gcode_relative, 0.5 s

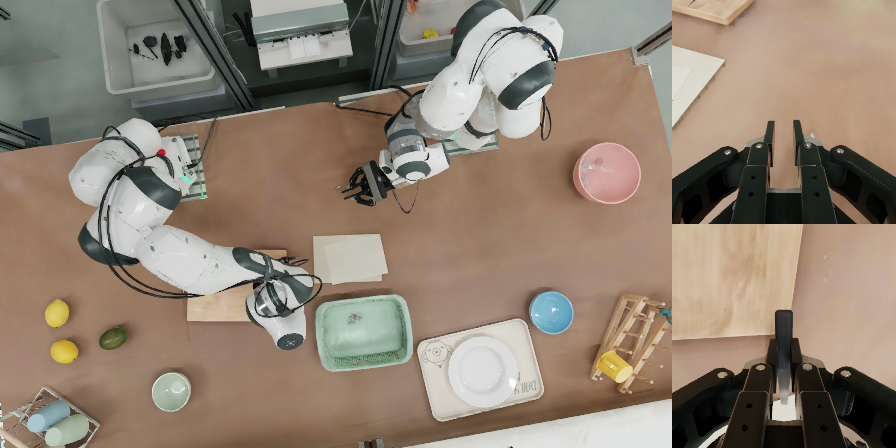R 337 -175 64, -58 -5 -82, -82 2 58, 12. L 154 64 56, 9 -83 -55, -99 -16 7, 19. Camera 344 -4 1380, -7 1 -100, 18 98 0

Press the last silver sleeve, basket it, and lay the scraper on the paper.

T1 G91 G1 X-0.3 Y0.1 Z-0.1 A0.0 B0.0 C0.0 S0.0
T2 G91 G1 X-16.8 Y1.8 Z-13.6 A-0.6 B-2.1 C-2.1 S18.5
